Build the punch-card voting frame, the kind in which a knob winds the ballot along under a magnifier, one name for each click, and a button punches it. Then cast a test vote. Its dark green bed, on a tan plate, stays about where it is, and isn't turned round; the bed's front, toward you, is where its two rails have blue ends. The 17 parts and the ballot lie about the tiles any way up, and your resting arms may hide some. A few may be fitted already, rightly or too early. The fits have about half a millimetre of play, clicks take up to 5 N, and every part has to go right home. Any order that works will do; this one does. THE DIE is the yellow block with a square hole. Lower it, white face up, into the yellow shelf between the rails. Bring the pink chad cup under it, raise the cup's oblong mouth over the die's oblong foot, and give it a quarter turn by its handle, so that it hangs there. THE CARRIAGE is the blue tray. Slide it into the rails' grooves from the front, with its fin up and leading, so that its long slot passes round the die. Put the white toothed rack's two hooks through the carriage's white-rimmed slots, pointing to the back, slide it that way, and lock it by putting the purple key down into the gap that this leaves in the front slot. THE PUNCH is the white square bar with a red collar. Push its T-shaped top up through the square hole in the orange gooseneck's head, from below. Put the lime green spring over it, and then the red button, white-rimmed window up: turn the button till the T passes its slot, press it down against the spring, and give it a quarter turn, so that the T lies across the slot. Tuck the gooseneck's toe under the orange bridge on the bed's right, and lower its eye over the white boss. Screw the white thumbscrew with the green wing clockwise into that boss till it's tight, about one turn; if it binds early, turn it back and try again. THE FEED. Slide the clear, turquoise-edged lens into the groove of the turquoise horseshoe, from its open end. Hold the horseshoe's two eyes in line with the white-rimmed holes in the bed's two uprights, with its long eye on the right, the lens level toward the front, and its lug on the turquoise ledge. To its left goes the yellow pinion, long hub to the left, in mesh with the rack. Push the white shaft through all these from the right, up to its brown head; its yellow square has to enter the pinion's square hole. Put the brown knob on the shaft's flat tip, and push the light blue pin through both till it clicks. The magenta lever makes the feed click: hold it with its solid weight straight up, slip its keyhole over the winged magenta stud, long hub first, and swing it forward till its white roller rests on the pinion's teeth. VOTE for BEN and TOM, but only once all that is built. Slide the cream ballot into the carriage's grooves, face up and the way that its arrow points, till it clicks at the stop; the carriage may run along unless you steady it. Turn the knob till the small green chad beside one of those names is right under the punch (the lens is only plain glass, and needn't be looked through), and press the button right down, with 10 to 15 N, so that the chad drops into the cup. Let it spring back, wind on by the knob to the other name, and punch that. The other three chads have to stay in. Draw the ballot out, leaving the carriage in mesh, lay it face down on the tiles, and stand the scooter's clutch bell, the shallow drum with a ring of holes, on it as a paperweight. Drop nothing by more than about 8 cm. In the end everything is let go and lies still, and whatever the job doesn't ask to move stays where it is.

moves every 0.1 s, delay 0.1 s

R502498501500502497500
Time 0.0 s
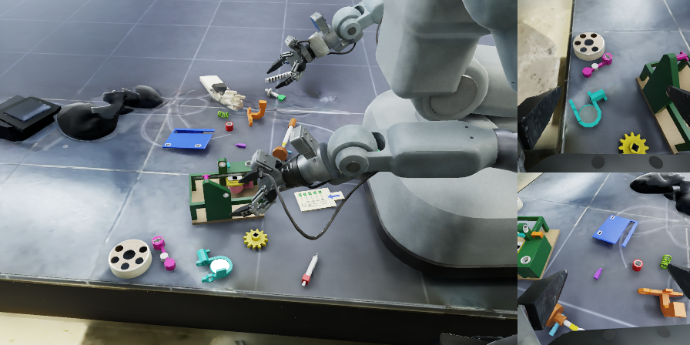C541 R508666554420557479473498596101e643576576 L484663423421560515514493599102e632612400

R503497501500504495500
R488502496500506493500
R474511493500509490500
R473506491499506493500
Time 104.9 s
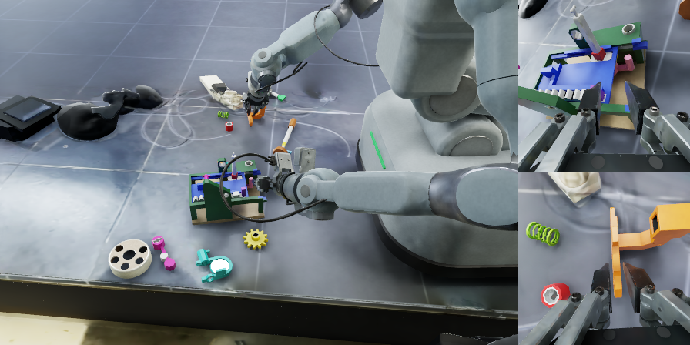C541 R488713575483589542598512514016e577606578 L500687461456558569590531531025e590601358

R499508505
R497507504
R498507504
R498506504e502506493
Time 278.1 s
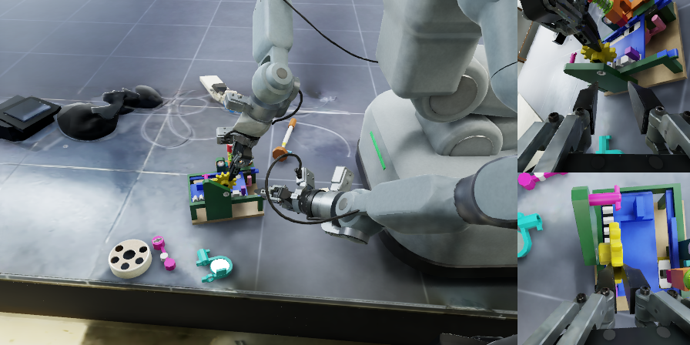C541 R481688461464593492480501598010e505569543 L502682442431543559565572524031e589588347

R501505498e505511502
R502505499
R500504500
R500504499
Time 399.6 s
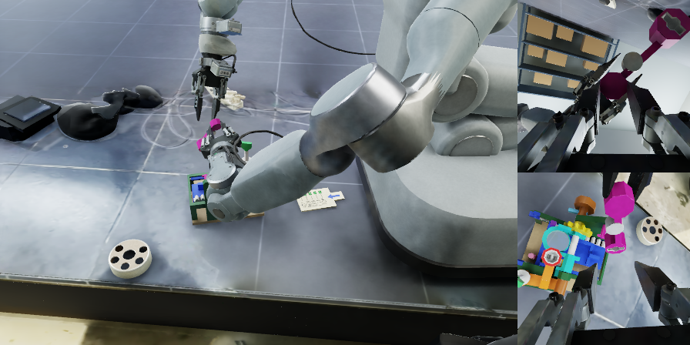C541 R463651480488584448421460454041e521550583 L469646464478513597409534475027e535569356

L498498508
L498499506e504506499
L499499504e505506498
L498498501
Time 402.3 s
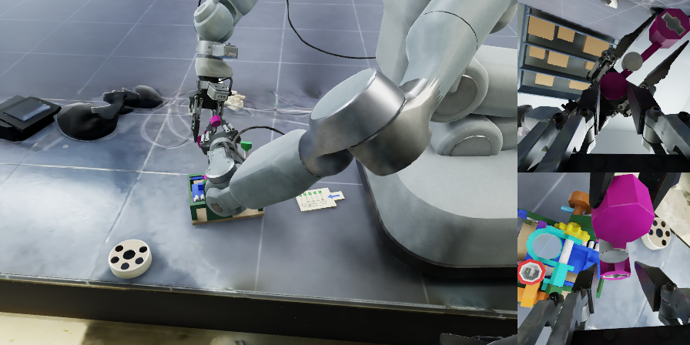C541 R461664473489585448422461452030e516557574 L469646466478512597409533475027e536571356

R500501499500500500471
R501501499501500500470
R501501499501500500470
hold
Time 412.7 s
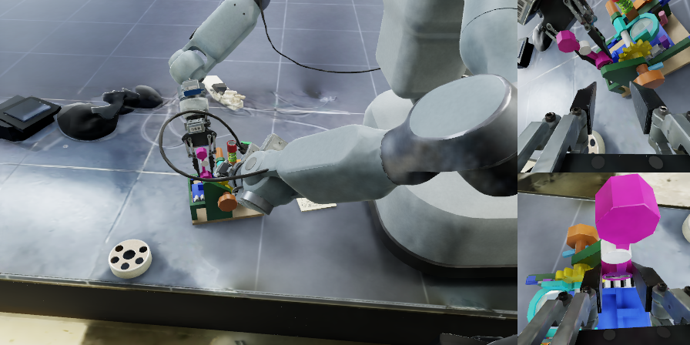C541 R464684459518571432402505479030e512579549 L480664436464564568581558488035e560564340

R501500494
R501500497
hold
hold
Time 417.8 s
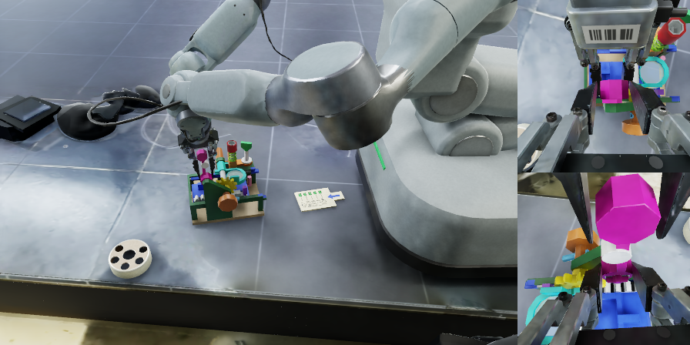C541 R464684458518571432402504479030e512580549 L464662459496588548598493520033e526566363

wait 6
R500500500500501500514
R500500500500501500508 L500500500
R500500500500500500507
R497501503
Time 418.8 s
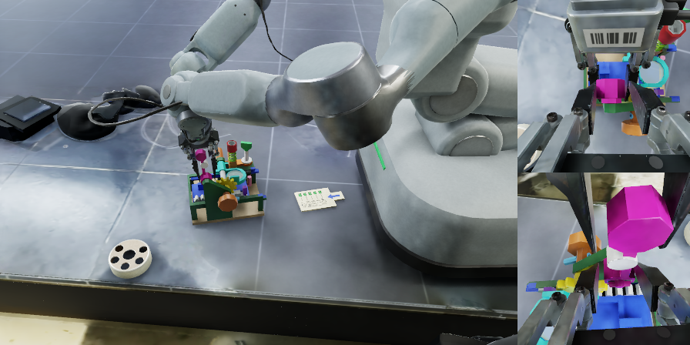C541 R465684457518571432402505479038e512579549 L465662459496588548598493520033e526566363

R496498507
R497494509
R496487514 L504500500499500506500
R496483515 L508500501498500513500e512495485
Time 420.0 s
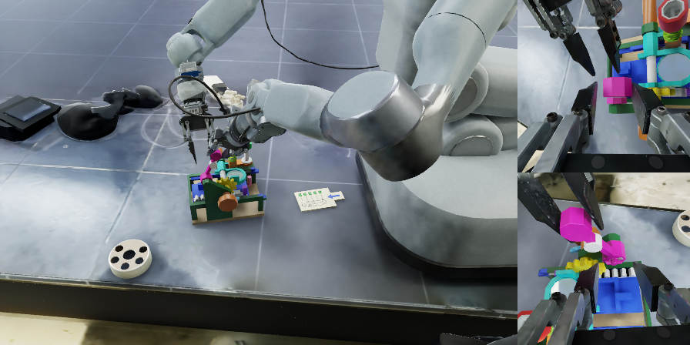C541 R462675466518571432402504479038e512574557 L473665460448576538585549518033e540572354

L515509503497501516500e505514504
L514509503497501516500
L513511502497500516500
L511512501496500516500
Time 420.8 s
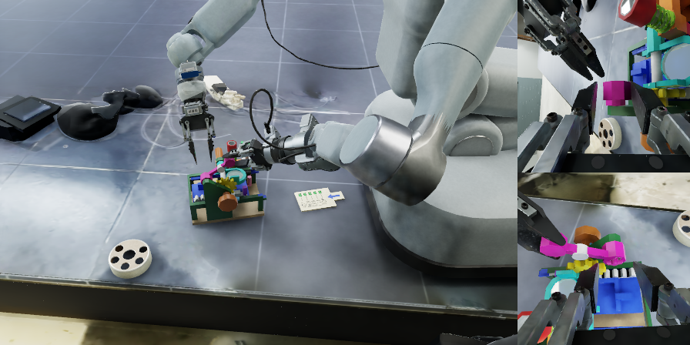C541 R462675466518571432402504479038e512574557 L481673463416542533548587511033e547591362

L505517496495499517510
L503517496495499517510
L502517496496499517507
L500517495496499517500
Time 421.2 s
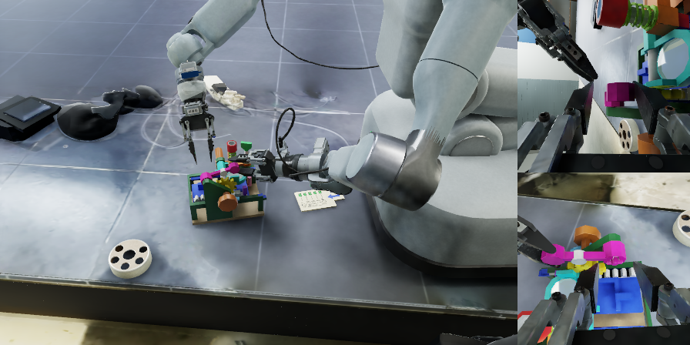C541 R462675466518571432402504479038e512574557 L483679464407521532524597507042e552601370

L499512495496499510500
L498507494498499503500
L502499494
L509498494
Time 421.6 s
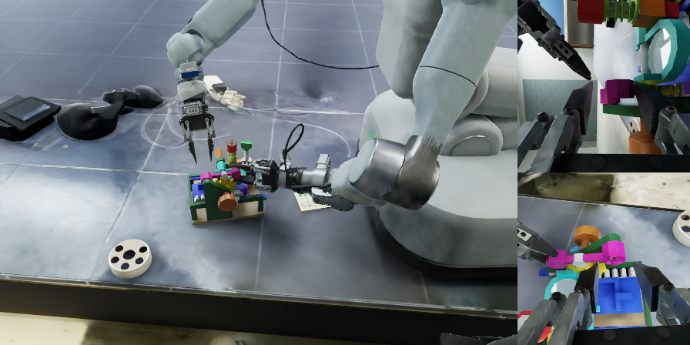C541 R462675466518571432402504479038e512574557 L484682462406513531515599505042e555606374

L512499493
L511499495
L510499496
L508499496
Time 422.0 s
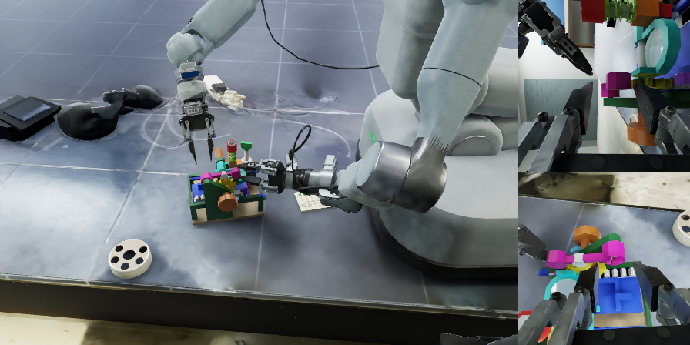C541 R462675466518571432402504479038e512574557 L489681461406513530515599505042e557606373

L507499496
L506499496
L507499496e510500494
L506499496e511500494
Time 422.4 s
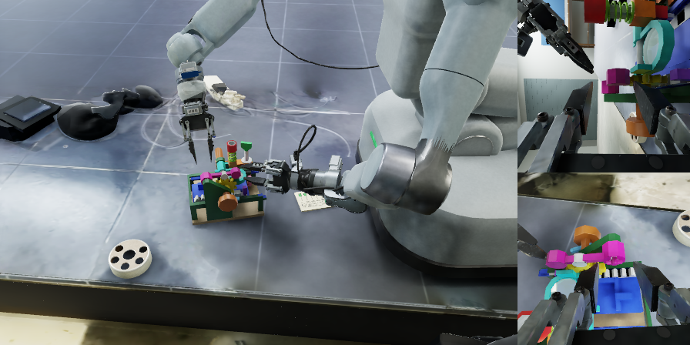C541 R462675466518571432402504479038e512574557 L491681460406513531515599504042e558606372

L502501495
L499500497
L498500498
L498500498
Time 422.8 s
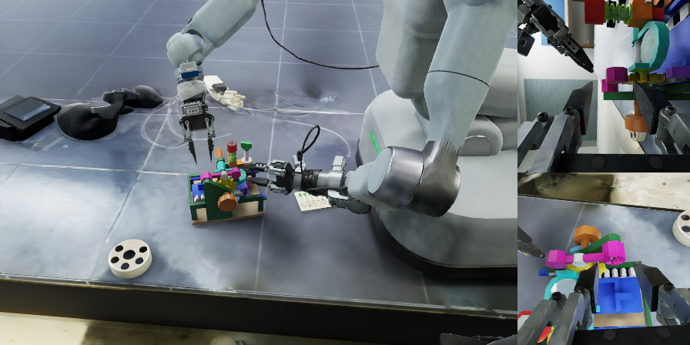C541 R462675466518571432402504479038e512574557 L492681459406513531515599505042e561606371

L498500498
L499500498
hold
hold
hold
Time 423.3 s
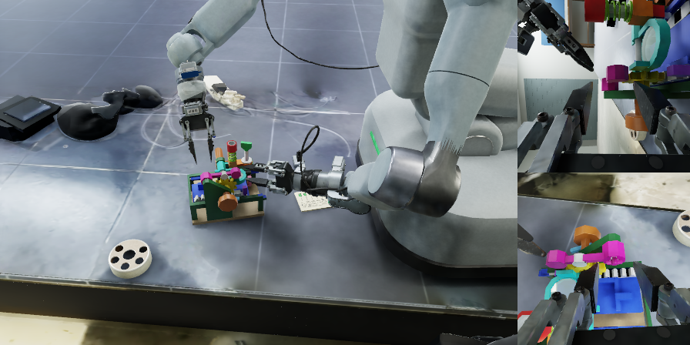C541 R462675466518571432402504479038e513573559 L492681459406513530515599504042e560605369

hold
R500492508500500501500 L504500499500501497500
R499484515500499502500 L508500499501502494500
R501481519499495508500 L509499500502505489500
R506481516497492514500 L509500502503506484500
R513483516497491516500 L508498502504507483500
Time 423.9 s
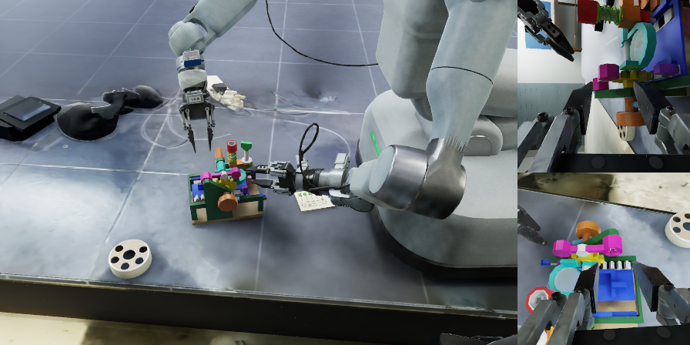C541 R461669474513572432404492474038e516569567 L495682457411528535531595504042e558599363

R518484516497490516500 L511497505504509484500
R522486515497490516496 L512499503503510485500
R523489517497490516500 L513499504503510485500e496472480
R526493518497490515493 L514500505502511485500e497474482
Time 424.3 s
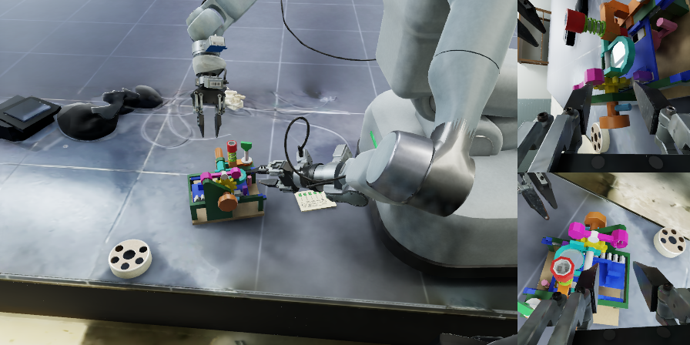C541 R468664484503571430415465461035e526562583 L502682458428548550557582502042e554586354

R527496519497491515495 L514500505502511486500
R529502520497491515493 L516502506502513488500
R531505520497490515495 L520505506501514488500
R530509519497490515493 L523508506500515490500
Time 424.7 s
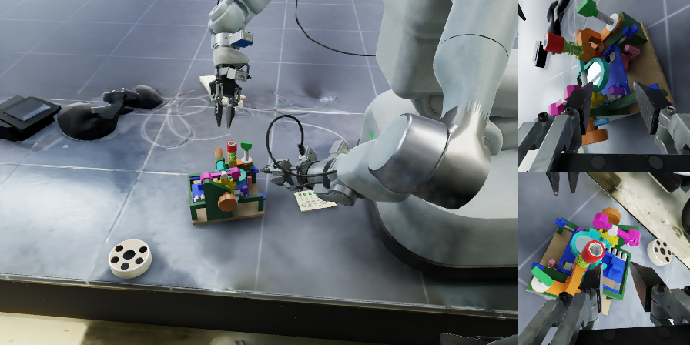C541 R477665493495568427433444452027e536560593 L510683461450558564570570491042e551578349

R529512519497491515495 L525508508500516491500
R527515517497492513494 L529513507498515492500
R524515515498493512500 L528514508498514495500
R516512510498495509500 L524511508499511496500e497504504
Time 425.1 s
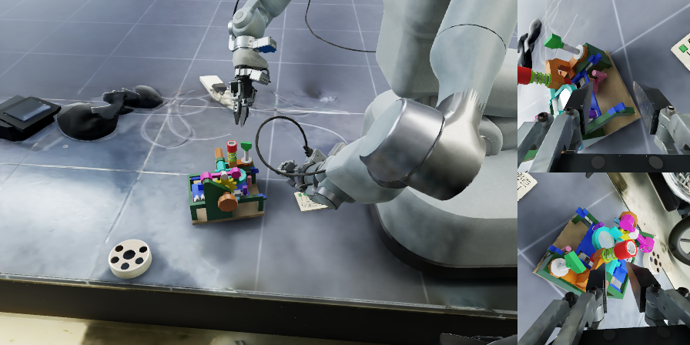C541 R484669500491564424450431448021e544560598 L520687464469563571574563476042e549575349

R514512509498495508500e504500502 L523512507498510498500e498505504
R512514510499494510500e503500501 L527513509497511498500
R512516513500495509500 L530514510497511498500
R511516511499495510500 L529514510495512498505
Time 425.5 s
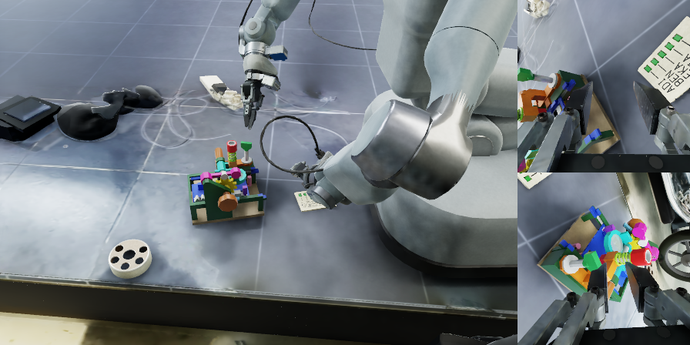C541 R489673503488561421465423446021e547561599 L530692467482566573571560463042e546577352

R510518511498494512500 L531516510493514498505
R508515509499495509500 L522510509495510499500
R506514507500497506500 L521511507493510498500e491506510
R504512504499497506500 L526513508490514497500
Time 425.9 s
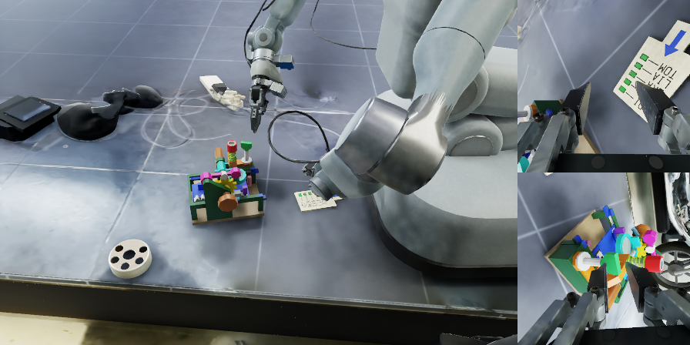C541 R491678506485557419481418446021e548563599 L541698469497575567565552444047e540579358

R505510504500498503500 L522509512490514498500
R502505503 L518508509489514498500
Re495497499 L517508506487513497500
Re495497498 L513507506487513498500
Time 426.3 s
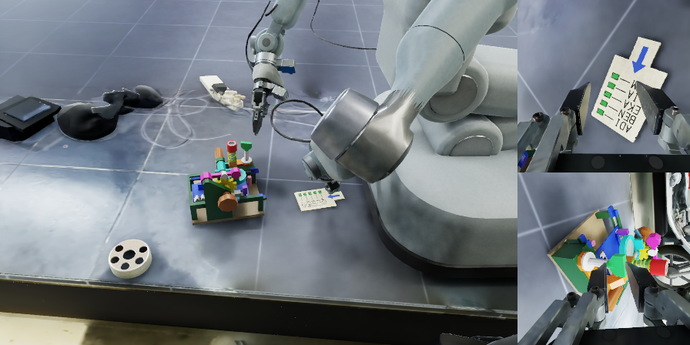C541 R493680507485556419484417446021e548564598 L548701472512585551553538424047e532581367

L511506505487513498500
L508508503486512498500
L505508502486511499500
L504507501486511499500
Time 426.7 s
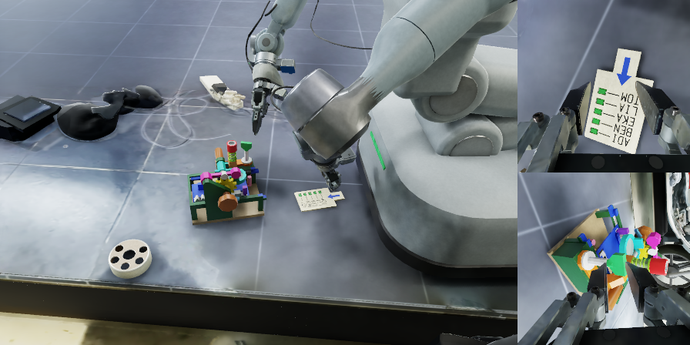C541 R492680507485556418484417446021e547564598 L552703474523593530539519410047e523582380

L502504500492507499500
L500505500491506500500e494505523
L502507496486509499500e493509534
L503505506491508499500
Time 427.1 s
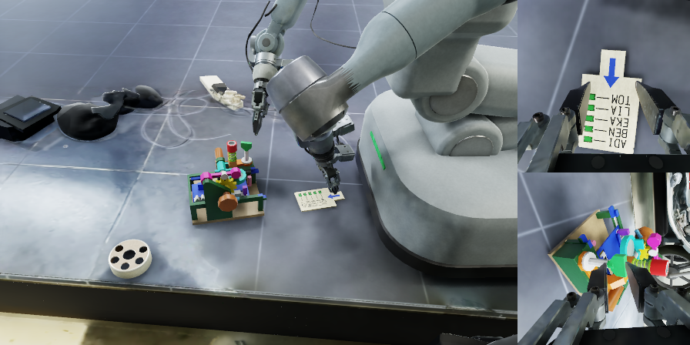C541 R493680507485556419484417446021e547564598 L553705474528596509526502404047e518584393

L500507503495504500500
L502508499496502500500
L502505499e504508504
L501502499e505506499
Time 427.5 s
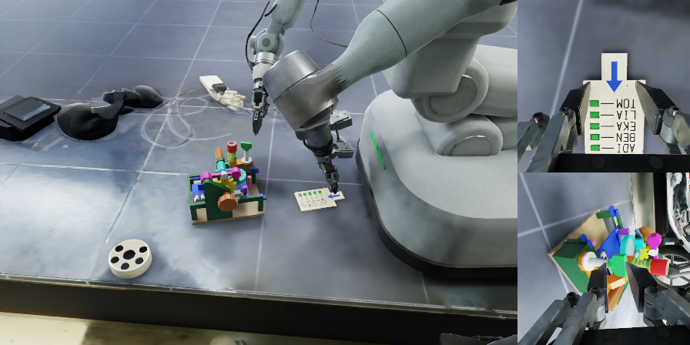C541 R493680507485556419484417446021e547564598 L553707474528596504523497403047e517586399

hold
hold
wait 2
L503506499
L505511499
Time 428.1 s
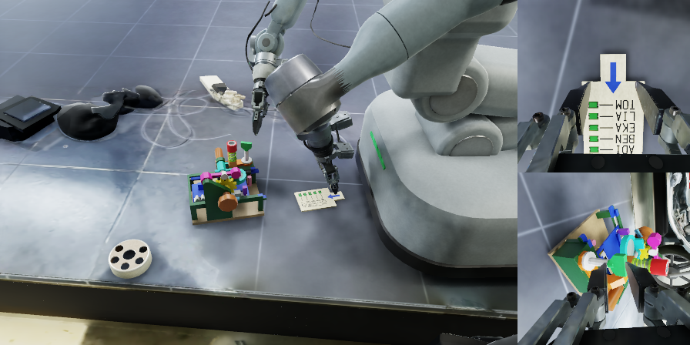C541 R493680507485556419484417446021e547564598 L553707474528596504524497403047e518587399

L505509499
L504508500e509512499
L503509501e511513498
L505508501
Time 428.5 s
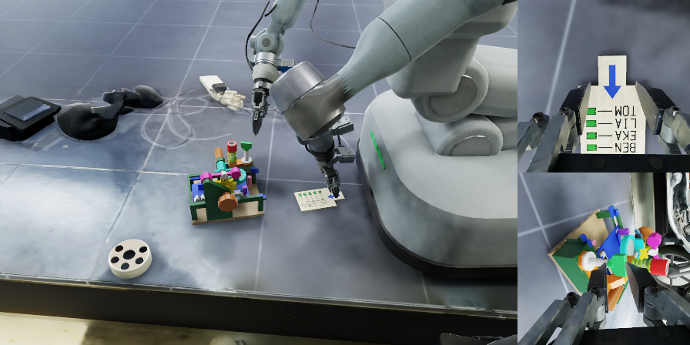C541 R493680507485556419484417446021e547564598 L555711474528596504523497403047e520590399

L502507501
L502507501
L502506501e509510499
L502506500e510511498
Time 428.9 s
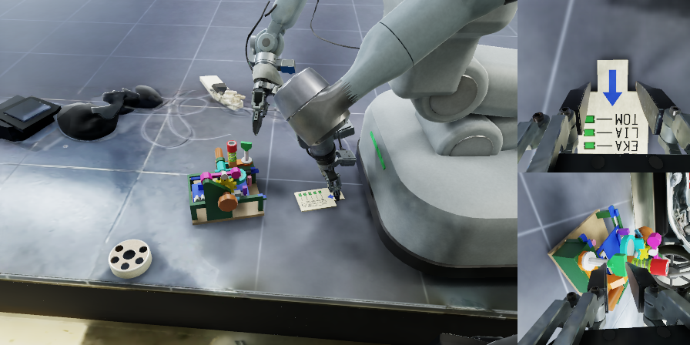C541 R493680507485556419484417446021e547564598 L556714474528596504523497403047e523593399

L503505501
L501503501499500500460
L500501501500501500460
L500500502501500500466
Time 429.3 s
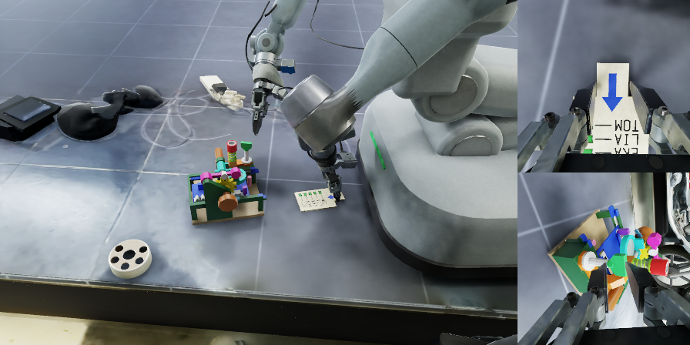C541 R493680507485556419484417446021e547564598 L557715474528596503523497403031e524595399

L499500501500500500470
L499500501500500500470
L499500501500500500470
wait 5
L499490500
L497481500
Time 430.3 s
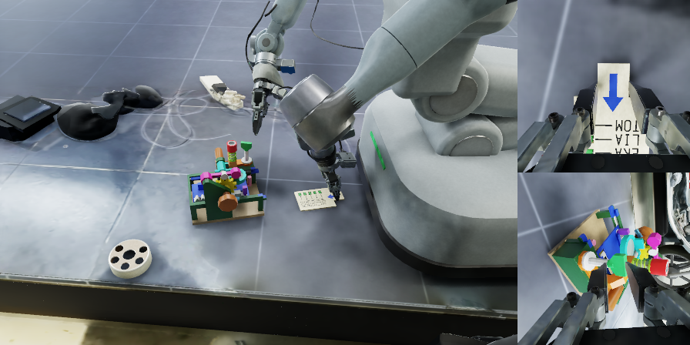C541 R493680507485556419484417446021e547564598 L556714474528596503523497403031e523594398

L487471504
L477466507501500499490e493488491
L469470508e495490492
L469478507501500499490
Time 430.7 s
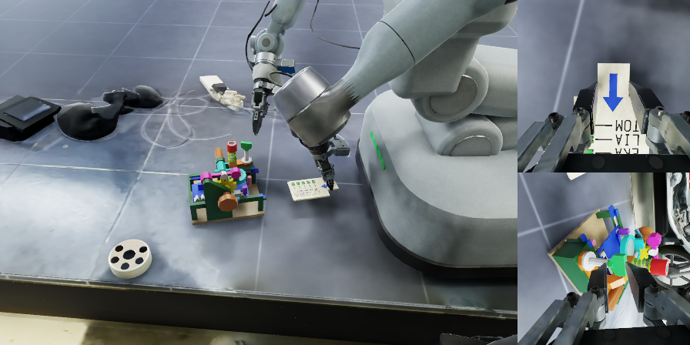C541 R493680507485556419484417446021e547564598 L548702476529596504523497403031e521590396

L475484506
L471487505
L470487506
L471489506500499500490e498499503
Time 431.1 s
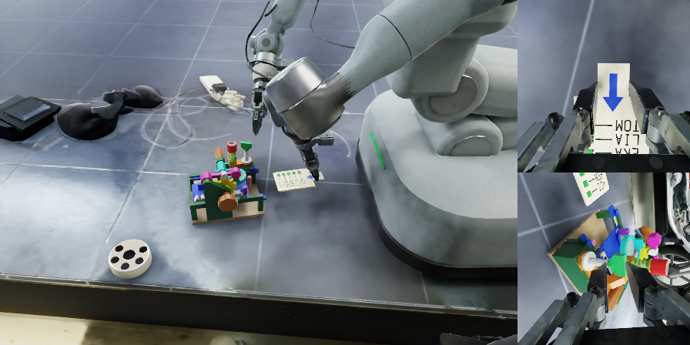C541 R493680507485556419484417446021e547564598 L536696478530595504522497403031e518586396

L473492504e500502502
L478495503500500499490
L479496502
L482497502
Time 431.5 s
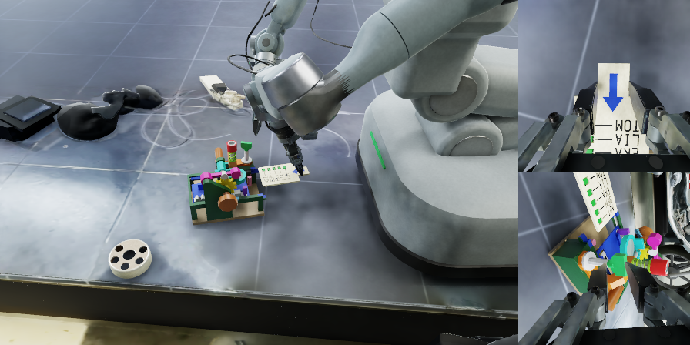C541 R493680507485556419484417446021e547564598 L527694480530595504522497403031e517585398

L486498501
L490500500500499499490
L492502500
L493503499
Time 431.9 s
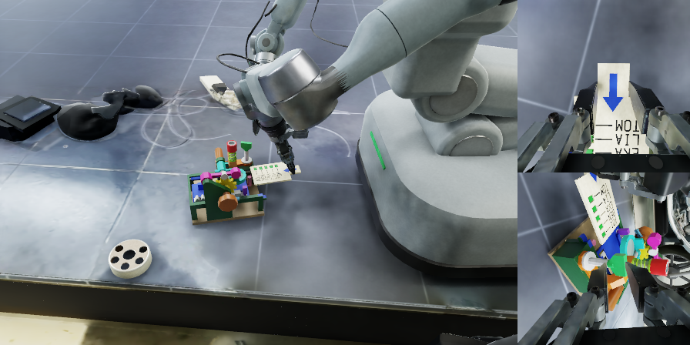C541 R493680507485556419484417446021e547564598 L521694480531595504523497403031e516585400

L495503500
L494503500
L494503500
L497501501e504506501
